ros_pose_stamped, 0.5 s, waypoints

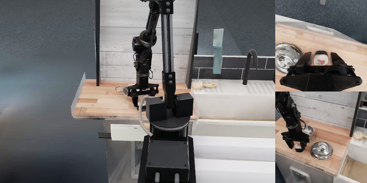R 230 82 34, -2 -1 -100, -30 95 0, 41. Camera -705 4 571, 88 9 -47, 10 -99 0
pose: {position: {x: 0.2299, y: 0.0825, z: 0.0337}, orientation: {x: 0.153, y: -0.988, z: 0.003, w: 0.011}}
gripper: {position: 0.0412}

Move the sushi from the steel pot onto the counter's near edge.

pose: {position: {x: 0.2329, y: 0.0842, z: 0.0774}, orientation: {x: 0.154, y: -0.988, z: 0.001, w: -0.003}}
gripper: {position: 0.0419}
